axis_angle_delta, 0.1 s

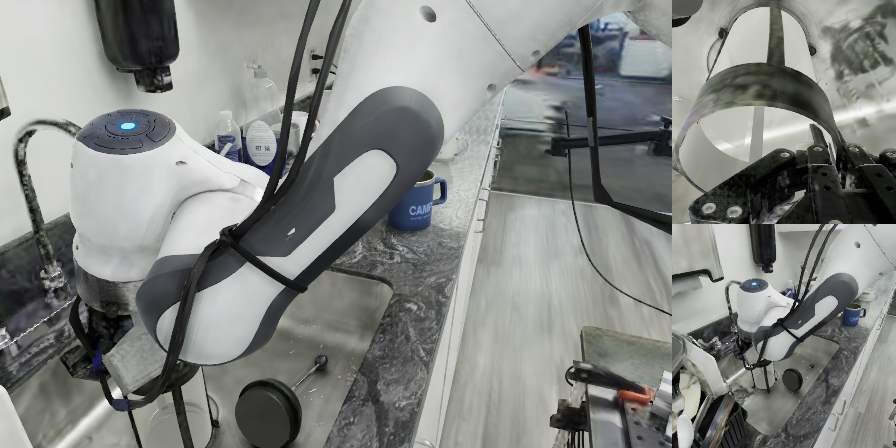R 736 207 178, 34 -11 -93, 32 95 0, 8. Camera 339 523 601, 33 -83 -45, -93 -37 0

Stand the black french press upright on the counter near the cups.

position: 0.6 -1.2 1.9; rotation: -0.84 0.51 -0.18 0.6; gripper: 0.0
